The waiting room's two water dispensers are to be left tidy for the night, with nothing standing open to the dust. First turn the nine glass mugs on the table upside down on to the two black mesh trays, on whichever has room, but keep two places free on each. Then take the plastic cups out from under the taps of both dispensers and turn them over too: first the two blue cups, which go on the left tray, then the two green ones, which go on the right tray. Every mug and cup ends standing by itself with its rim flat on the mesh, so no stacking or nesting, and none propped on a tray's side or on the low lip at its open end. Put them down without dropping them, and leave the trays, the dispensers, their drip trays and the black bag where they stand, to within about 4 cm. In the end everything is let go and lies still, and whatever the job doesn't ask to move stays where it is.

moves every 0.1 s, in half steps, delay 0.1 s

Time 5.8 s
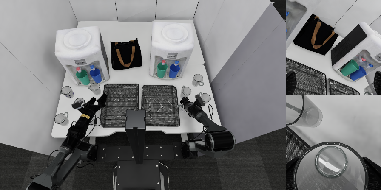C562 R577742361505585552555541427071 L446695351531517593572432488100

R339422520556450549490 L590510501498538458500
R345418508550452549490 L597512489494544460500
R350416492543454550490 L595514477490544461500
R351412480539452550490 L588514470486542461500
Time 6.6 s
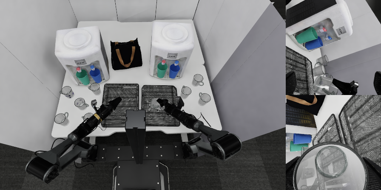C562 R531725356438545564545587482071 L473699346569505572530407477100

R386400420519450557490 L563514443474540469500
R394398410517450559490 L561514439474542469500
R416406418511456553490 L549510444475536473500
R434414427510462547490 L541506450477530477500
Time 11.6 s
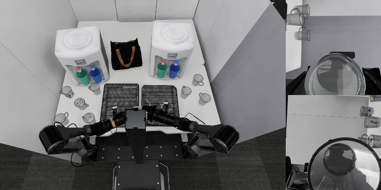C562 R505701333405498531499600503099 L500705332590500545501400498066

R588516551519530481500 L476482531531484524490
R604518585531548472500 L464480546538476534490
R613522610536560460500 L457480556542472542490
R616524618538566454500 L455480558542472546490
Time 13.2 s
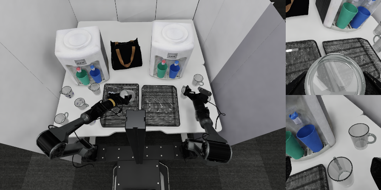C562 R587715377506542591592534479099 L480713362550555567587466463066

R625584486428504468500 L496614540467524558490
R597576485433496477500 L496624532465526556490
R561556487452488492500 L495584518474518537490
R544556494460478504500 L496574508479516527490
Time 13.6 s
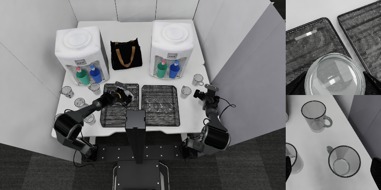C562 R610728376525571566594500466099 L479733371532582548588493454066

R540560504459470510500 L494574506481514523490
R533562512467468510500 L496574504483512517490
R523562515477472513500 L496568498485508513490
R511554513488482509500 L496548494492504508490
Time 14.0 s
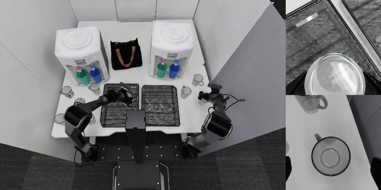C562 R616736376515582555597497478099 L478744373525589539585499448066

R503546512494490508500 L500530496
R502530506498496504500 L502512500
R502516502 L500506498
R506506502 L496504494
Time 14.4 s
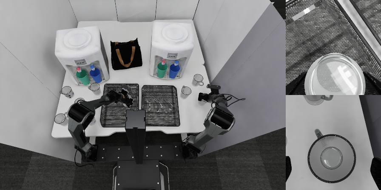C562 R617743378507585551599500487099 L478751373523590536585499447066

R504506500 L496502494
R504506498 L496502494
R504506498 L498502494
R504506498 L498502496
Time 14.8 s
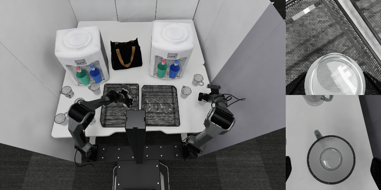C562 R617743378507585552599500487099 L478751373523590536585499447066

R502504500 L498500496
hold
hold
hold
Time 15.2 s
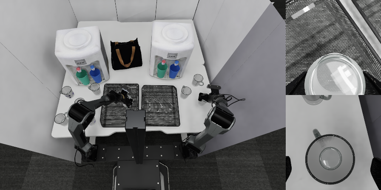C562 R618744378507586551599500486099 L478751372523591535585499447066

hold
R500520506 L500510498
R501542514 L498520498
R501554518 L500526500
R497556516 L502528502
R493546512 L504522504
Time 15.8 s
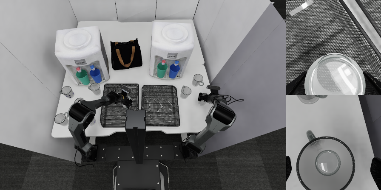C562 R619750380508585552599500485099 L477754372523591535585499447066

R492536508 L502518506
R490524501 L502512506
R488514499 L502508504
R488508497 L502504504
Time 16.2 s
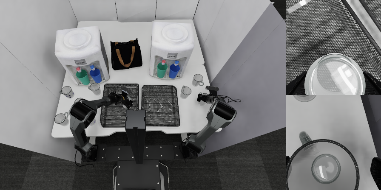C562 R620755382509585552599500484099 L477756372523591535585499447066

R486506495 L502504504
R486506495 L502504504
R486506495 L502504504
R488504495 L502504502
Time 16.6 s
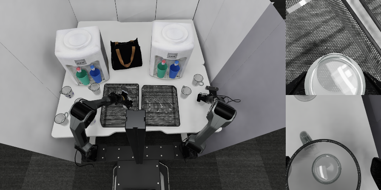C562 R620755382508585552599500485099 L478756372523591535585499447066

R494502498
hold
hold
hold
